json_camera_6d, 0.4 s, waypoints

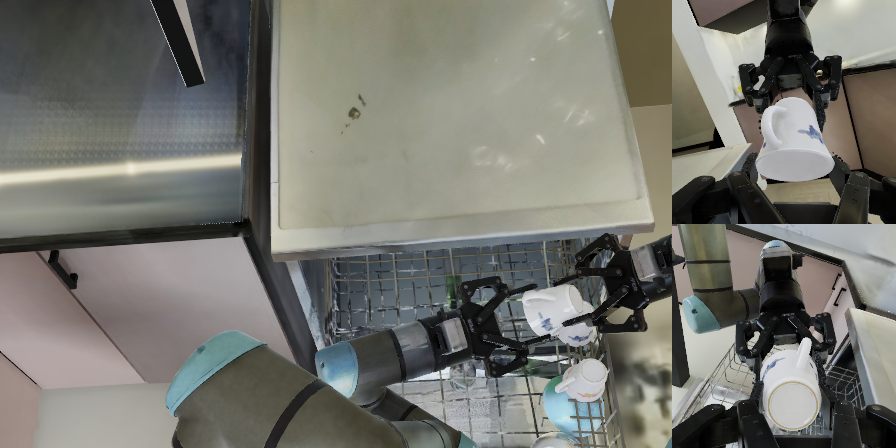R 323 109 1352, -75 36 56, -23 -93 29, 52. L 286 127 1383, 95 -25 19, 28 94 -20, 68. Camera 713, -12 -49 -87
{"right": {"position": [0.323, 0.109, 1.352], "rotation": [-0.621, -0.086, -0.779, -0.229, -0.930, 0.286], "gripper": 0.052}, "left": {"position": [0.286, 0.127, 1.383], "rotation": [0.127, -0.239, -0.963, 0.285, 0.938, -0.196], "gripper": 0.068}}

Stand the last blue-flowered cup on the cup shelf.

{"right": {"position": [0.323, 0.109, 1.352], "rotation": [-0.619, -0.089, -0.780, -0.231, -0.929, 0.288], "gripper": 0.011}, "left": {"position": [0.287, 0.127, 1.383], "rotation": [0.126, -0.242, -0.962, 0.286, 0.937, -0.198], "gripper": 0.034}}
